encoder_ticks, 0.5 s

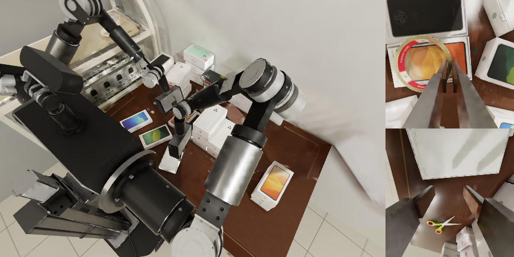R joints 24 98 131 103 -58 43 -22, 243 -160 87, -12 -8 -99, 96 24 -13, 45. L joints -46 111 -143 99 21 25 29, 416 19 65, -4 -33 -94, -99 11 0, 6. Camera -21 -430 918, 42 33 -85, 61 -79 0
2322,3161,3544,3224,1384,2532,1793,45,1526,3312,426,3173,2290,2336,2378,6

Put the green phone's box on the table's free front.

2280,3097,3539,3235,1334,2493,1714,44,1557,3305,424,3175,2356,2330,2331,22
